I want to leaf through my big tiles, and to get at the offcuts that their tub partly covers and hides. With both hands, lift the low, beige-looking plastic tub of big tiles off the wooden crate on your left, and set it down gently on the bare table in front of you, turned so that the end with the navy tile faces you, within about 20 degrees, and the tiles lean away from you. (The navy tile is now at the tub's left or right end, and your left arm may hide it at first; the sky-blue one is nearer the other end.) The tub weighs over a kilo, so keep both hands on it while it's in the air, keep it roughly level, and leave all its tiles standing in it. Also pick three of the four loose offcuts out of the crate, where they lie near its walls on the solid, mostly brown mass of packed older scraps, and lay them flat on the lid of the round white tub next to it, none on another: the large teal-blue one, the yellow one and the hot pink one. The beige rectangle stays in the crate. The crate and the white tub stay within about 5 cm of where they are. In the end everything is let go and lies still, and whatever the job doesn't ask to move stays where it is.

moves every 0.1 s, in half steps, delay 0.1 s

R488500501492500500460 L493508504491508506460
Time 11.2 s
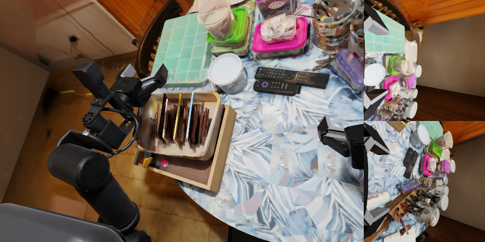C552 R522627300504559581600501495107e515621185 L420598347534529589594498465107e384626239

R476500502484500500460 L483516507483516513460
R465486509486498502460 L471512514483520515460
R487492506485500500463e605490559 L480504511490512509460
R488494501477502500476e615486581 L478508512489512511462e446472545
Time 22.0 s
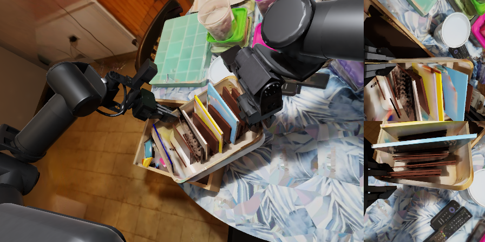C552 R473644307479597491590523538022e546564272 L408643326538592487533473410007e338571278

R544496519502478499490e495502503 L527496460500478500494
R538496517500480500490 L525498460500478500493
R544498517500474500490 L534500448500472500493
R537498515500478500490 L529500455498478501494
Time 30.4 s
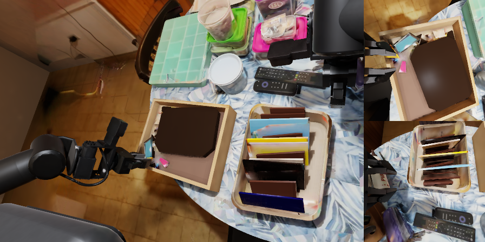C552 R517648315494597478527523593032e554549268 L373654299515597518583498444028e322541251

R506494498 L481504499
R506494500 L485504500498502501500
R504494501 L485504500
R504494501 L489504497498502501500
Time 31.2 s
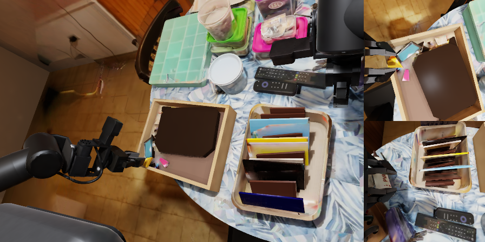C552 R518647315494597478527523593032e554548267 L366655301513598517581500442028e323539250

L501502496
L501502498
L503502497
L503502497
L503502497
L503502497
L501502496
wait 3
L499516498499504498527
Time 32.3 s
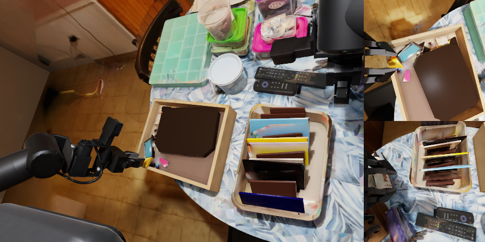C552 R518646315494597478528523593032e555548267 L366655301512598517581500442028e323539250

L499528498499506498527
L499530496498504501518
L499518498500504500505
L499514498
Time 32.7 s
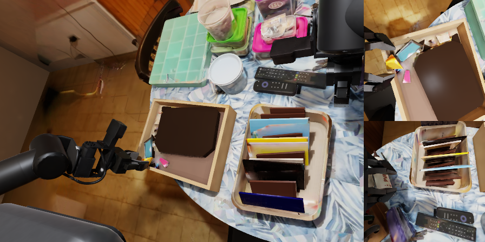C552 R518646315494597478528523593032e555548267 L366659301513598517579500439054e322542251

L499514498
L501516498
L501516498
L499516498
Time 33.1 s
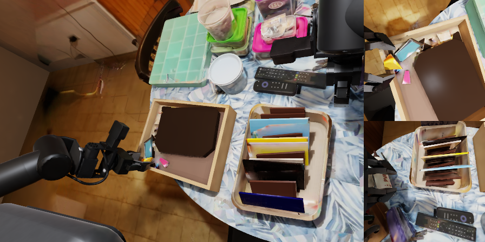C552 R519646315494597478528523593032e555548267 L366662301513598517578500438054e322544251

L500514500
L500508500
L499504498
hold
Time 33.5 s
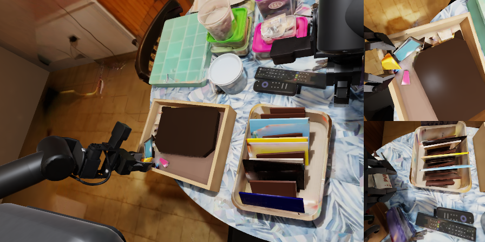C552 R519646315494597478528523593032e555548267 L366664301513598517578500438054e322546252

hold
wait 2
L498502501500498500466
L500500500500500500466
L502500499498500501476
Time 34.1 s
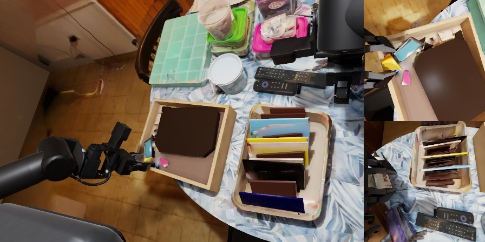C552 R519646315494597478528523593032e555548267 L366664301513598517579500438041e322546252

L502500499498500501483
L502500499499500498483
L502500499499500498483
L499482498
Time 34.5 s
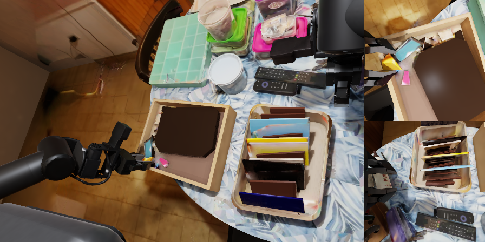C552 R518646315494597478528523593032e555548267 L366664301513598517579500438038e322545252

L498464499
L501452504
L502452506
L502470506
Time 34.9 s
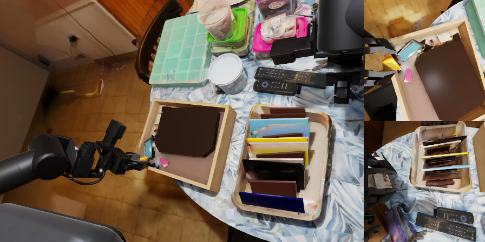C552 R518646315494597478528523593032e555548267 L366658300513598516579499439038e323541251

L501488504
L504498499
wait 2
L523494515500506500490
L543490530500510500490
